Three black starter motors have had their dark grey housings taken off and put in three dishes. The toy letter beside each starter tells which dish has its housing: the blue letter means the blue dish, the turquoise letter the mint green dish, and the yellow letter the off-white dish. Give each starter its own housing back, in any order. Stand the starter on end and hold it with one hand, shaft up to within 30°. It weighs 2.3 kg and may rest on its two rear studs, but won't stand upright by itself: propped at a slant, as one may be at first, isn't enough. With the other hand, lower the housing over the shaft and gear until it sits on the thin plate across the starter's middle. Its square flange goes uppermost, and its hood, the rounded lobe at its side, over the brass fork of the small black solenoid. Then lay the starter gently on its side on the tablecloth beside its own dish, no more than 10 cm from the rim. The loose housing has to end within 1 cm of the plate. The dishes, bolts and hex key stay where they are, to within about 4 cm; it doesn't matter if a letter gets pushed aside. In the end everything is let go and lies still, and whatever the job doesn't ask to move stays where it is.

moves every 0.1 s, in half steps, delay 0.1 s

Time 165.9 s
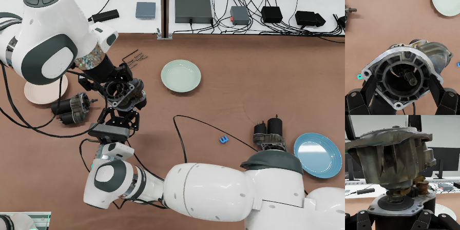C563 R460681354515500599599499485063e551622259 L457656348517598510597482516079e373568249

L508510502
L510514506
L506520508502498502490
L504526508
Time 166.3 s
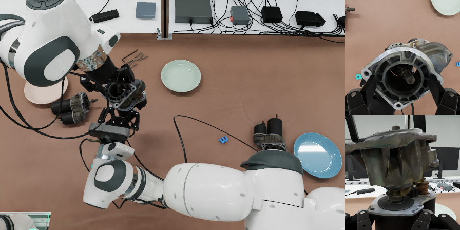C563 R460681354516501599599500484063e551622259 L458657348517598510597481516079e373568249

L502526508498498510490
L502524508496498516490
L502518508495498518490
L500514508495500518490
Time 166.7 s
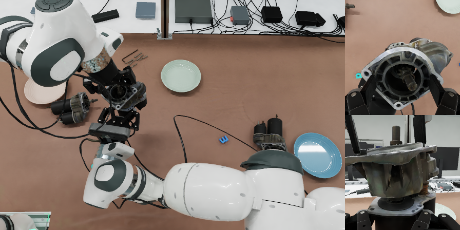C563 R460681354516501599599500484063e551622259 L459660348515599507597484518079e375568252

L498510506498500514490
L496506506502500510490
L496502506504500508490
L494498504504500508490
